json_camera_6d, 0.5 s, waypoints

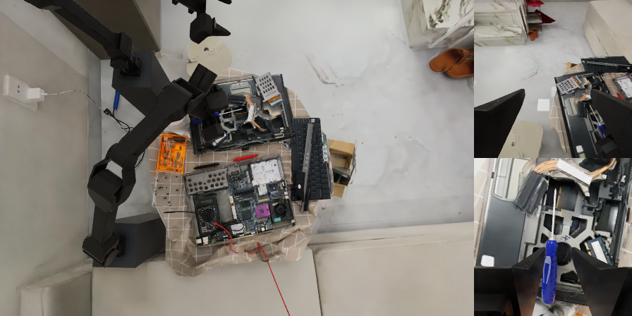R -74 -140 822, 32 3 95, 33 93 -14, 35. L -27 -358 627, 75 12 65, -3 99 -16, 86. Camera 849, 0 -15 -99
{"right": {"position": [-0.074, -0.140, 0.822], "rotation": [0.888, -0.355, -0.291, 0.327, 0.934, -0.143], "gripper": 0.035}, "left": {"position": [-0.027, -0.358, 0.627], "rotation": [0.657, -0.100, -0.747, -0.029, 0.987, -0.157], "gripper": 0.086}}

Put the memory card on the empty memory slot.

{"right": {"position": [-0.074, -0.059, 0.798], "rotation": [0.697, -0.675, -0.241, 0.668, 0.734, -0.124], "gripper": 0.049}, "left": {"position": [-0.027, -0.358, 0.627], "rotation": [0.657, -0.099, -0.747, -0.029, 0.987, -0.156], "gripper": 0.086}}
